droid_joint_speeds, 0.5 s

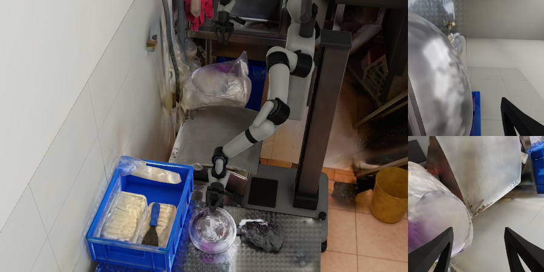R joints -61 77 -57 -102 7 -62 -57, 401 -163 307, -9 66 -75, 37 72 59, 53. L joints -19 80 -44 -82 -112 -45 -79, 296 723 133, -3 100 0, -1 0 100, 50. Torso joints 600. Base. Camera 114 1875 1627, 13 -72 -69, -98 -18 0

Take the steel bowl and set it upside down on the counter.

[0.00, 0.00, 0.00, 0.00, 0.00, 0.00, 0.00, 0.39, -0.09, 0.18, -0.05, -0.18, 0.12, -0.06, 0.43, 0.25, 0.000, 0.000, 0.000, 0.000]
